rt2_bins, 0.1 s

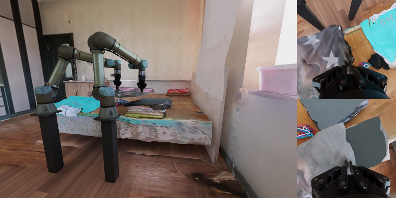R 438 -475 274, -1 1 -100, -43 -90 -1, 10. L 507 -154 294, 4 9 -100, 43 90 10, 10. Camera -887 -803 438, 97 18 -18, 19 -98 0

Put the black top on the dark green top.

0 128 124 128 128 128 128 255 128 124 128 127 128 127 255
